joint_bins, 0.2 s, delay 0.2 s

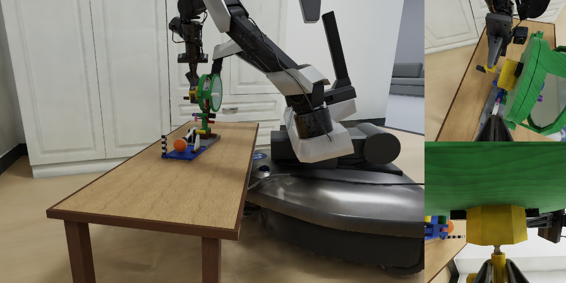R joints 12 130 -69 -50 82 -120, 410 -78 513, -7 100 1, 0 -1 100, 13. L joints -42 126 -137 67 -3 36, 376 17 580, 11 -41 -91, -96 -27 1, 0. Camera 76 1048 600, 21 -95 -25, -98 -21 0

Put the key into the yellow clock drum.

128 128 128 127 128 129 0 128 128 128 128 128 128 0
